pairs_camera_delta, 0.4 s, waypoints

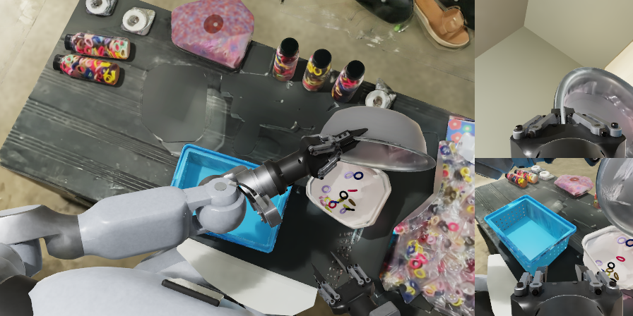R 174 207 1035, -37 -48 80, 87 -48 12, 46. L 230 -46 943, 89 -45 1, 33 66 67, 6. Camera 1260, 0 -22 -98

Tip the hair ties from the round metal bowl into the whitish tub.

R: position x=+0 y=+0 z=+0 rotation rx=-0.1 ry=+0.0 rz=+0.0 grip=+1 | L: position x=-7 y=+31 z=-1 rotation rx=+6.9 ry=+1.5 rz=+1.0 grip=-6
